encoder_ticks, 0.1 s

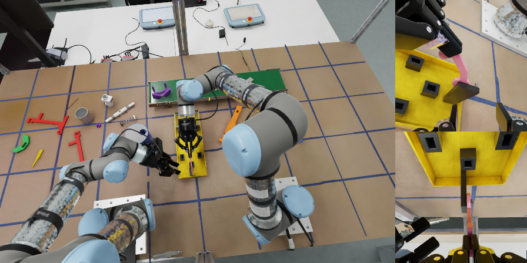R joints 115 -62 90 -63 -67 15, 256 10 142, -86 1 -51, -1 -100 -1, 6. L joints -85 -73 -149 -75 47 88, 204 75 123, -25 -74 -62, -87 -11 48, 47. Camera -36 -11 1019, 42 -3 -91, -11 -99 -2
3354,1348,3074,1329,1288,2215,6,1083,1220,358,1200,2577,3044,47

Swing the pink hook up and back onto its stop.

3376,1247,3155,1213,1271,2274,0,1083,1220,358,1200,2577,3044,47
